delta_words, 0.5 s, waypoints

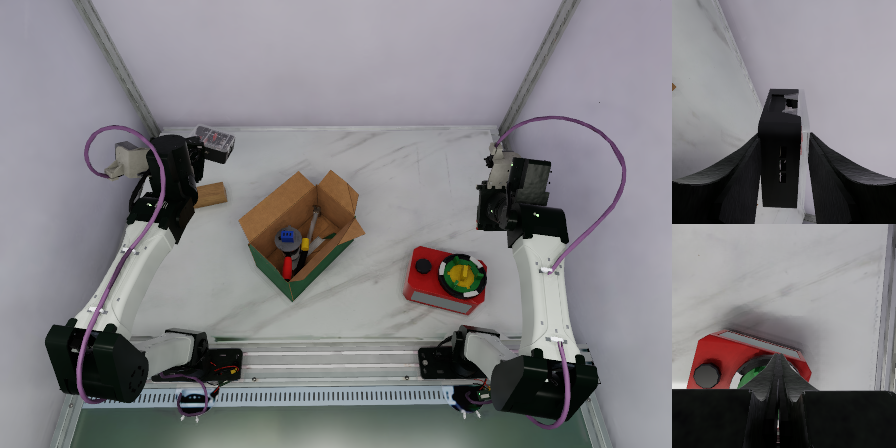R 324 727 458, -1 72 69, 100 0 2, 0. L -310 641 578, -35 28 89, 28 -88 39, 37. Camera 960, 0 86 51, 100 0 0

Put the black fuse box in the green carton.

R right 0 L right 123 up 26 near 43 tipnear 19 cw 26 tipleft 25 close 37
